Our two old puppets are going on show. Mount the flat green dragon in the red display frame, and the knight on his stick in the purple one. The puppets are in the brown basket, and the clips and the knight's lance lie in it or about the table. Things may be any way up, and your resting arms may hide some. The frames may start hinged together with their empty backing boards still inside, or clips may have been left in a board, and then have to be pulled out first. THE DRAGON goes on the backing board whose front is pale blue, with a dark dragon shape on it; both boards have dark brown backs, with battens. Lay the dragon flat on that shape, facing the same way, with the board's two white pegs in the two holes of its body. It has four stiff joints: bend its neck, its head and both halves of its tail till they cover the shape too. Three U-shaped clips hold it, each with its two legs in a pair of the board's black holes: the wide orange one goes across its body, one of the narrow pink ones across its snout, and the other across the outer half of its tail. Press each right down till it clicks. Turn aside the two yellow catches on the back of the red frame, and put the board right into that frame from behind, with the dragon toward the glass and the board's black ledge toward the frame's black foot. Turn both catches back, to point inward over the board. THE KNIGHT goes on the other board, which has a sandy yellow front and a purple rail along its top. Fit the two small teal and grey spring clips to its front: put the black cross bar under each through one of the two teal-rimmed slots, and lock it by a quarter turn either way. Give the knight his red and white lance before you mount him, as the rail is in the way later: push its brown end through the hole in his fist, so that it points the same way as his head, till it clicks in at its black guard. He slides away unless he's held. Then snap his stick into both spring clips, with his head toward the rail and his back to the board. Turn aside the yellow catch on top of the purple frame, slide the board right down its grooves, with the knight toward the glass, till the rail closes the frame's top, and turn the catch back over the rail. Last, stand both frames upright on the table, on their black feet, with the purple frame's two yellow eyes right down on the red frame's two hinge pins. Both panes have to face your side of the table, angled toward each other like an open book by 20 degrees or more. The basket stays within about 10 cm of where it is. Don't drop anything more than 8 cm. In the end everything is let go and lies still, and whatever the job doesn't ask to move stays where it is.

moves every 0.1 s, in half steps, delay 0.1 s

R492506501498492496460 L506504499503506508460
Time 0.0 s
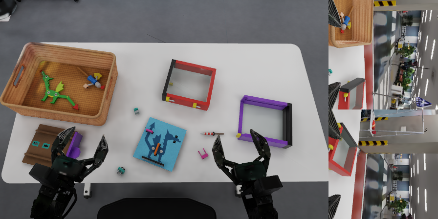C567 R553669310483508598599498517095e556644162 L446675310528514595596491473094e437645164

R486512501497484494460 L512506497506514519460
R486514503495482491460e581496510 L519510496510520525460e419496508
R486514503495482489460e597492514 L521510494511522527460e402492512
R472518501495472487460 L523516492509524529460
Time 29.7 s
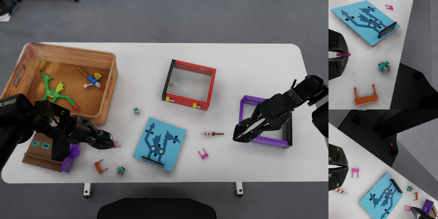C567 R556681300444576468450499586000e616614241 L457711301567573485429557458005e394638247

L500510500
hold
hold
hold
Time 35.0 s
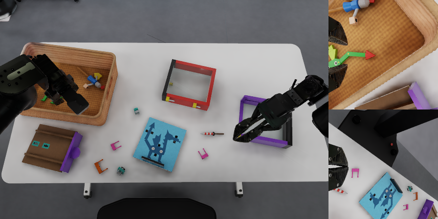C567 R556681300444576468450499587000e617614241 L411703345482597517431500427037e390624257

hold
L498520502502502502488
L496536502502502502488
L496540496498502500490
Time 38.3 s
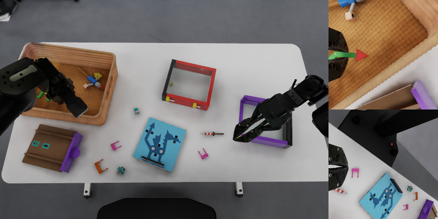C567 R556681300444576468450499587000e617614241 L409707345482597517430499429010e390624257

L502496502
L504498502
L502498502
L502496502
L502498502
L502498500
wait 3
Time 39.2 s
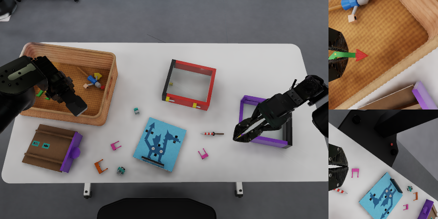C567 R556681300444576468450499587000e616614242 L409706346482597518429500429010e390623257

hold
R484498500494504503540 L505474492498498496492
R468498503485510505540 L511448487497494492492
R457498504483510506540 L513432489497494490492
R455496504483510506523 L515430487497494488492
R457496504483510504511 L515428487497494488492
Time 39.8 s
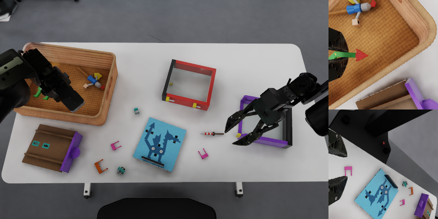C567 R551680301439572466456506590041e615616243 L412696342487598514432502426010e387621256

R456496502483510506505 L513428487497492490492
R452496501483512506500 L515428487497492490492
R451496503481512506500 L515428487497494488492
R466496503487506505500 L509454493499496492492
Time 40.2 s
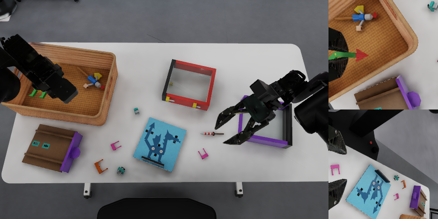C567 R542679302433565463464516592048e612618246 L415682339495599510437505423010e384618254

R466498503489506505500e490498515 L509454493499496494492
R459496504483510506500e490500517 L514442485497494492492e484468498
R453498503481512506500 L513426489497494488492e480458498
R468498503490508503500 L505452494499496494492
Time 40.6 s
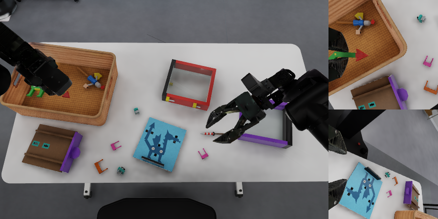C567 R535678303428558461469524592048e610619249 L417670336501600508440507420010e381614254

R470498501488508503500 L509456491499496494492
R457496504483510506500 L516442483497494490492
R449496505481512508500 L513426487497492490492
R468498503489508505500 L509454493499496494492e488464499
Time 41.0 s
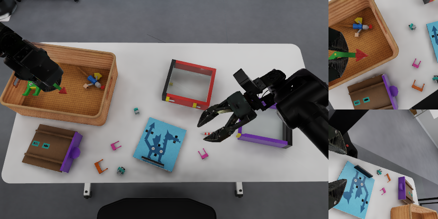C567 R527678304423551461475533591048e607621251 L420659334507600505444508417010e379609253

R468498501489508505500 L511456491499494490492e484460496
R458496502483510506500 L512442483493490487492
R449498503479512506500 L516432483494490483492
R441496506477516508500 L522438482494486477492
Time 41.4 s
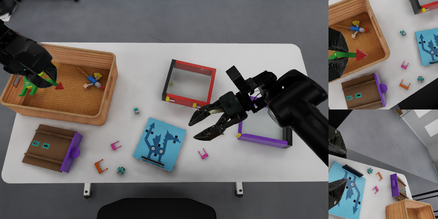C567 R520677304419544462481542589048e604624253 L422648331516599502450510414010e377603252

R431494507473518509500 L522444478491482473492e482468482
R425494505471518511500 L522460478489482471492e482470478
R425494505471520511500 L518472482489480471492
R429496505471520509500 L520486482489480471492
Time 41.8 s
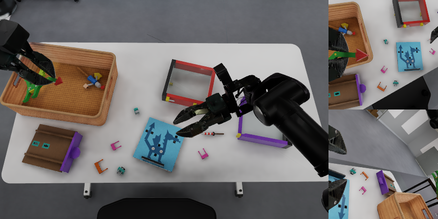C567 R506676306411532466489557581048e598628256 L428638326536593498464512408010e374598249

R429496505471518509500 L518492484489482471492
R427494507471518511500 L518500484489482471492
R427494507471520511500 L516502485487480471492
R439496506475518510500 L516502483487480471492
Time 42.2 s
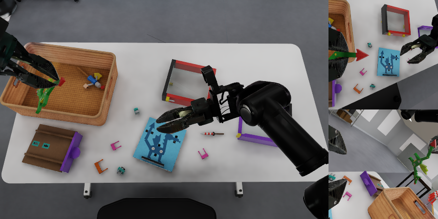C567 R492675308405519474496573569048e592633257 L432636323556583497479511403010e371598243

R449496503479514508500 L518502486489480471492
R457496504483510506500 L515504487487480471492
R462496500485508507500e471528491 L515504487487482471492
R478498500492506503500e481520490 L515502491487480473492
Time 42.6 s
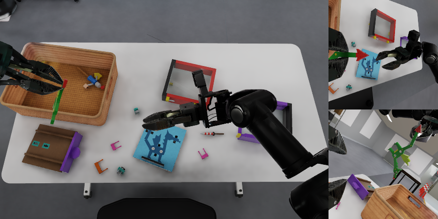C567 R482674309402512481499581558048e586638256 L436636320573568500495505400010e369597237

R492500499 L513502493487480473492
L515502491489482471492
L515504491489482471492
L515508493487480471492
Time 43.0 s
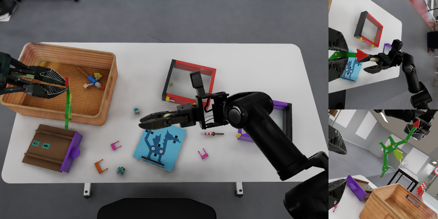C567 R480674310402511483499583556048e584640255 L440634319586551506509496401010e367596231

L517508494487480471492
L517512494487482471492
L519514494487482471492
L521526494485482470492
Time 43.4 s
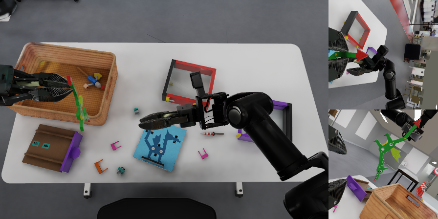C567 R480674309402510483499583556048e584640255 L443635319594531515521484404009e366594226

L521532494485482470492
L524544496485482470492
L526550497487482471492
L528562497487482471492
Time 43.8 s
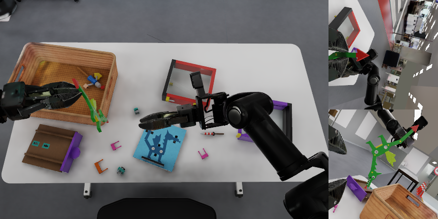C567 R480674309402510483499583556048e584640255 L448640319596512526529470409009e366598225

L528570499487480471492
L518550498490488481492
L514544497491492485492
L512538505496488483492
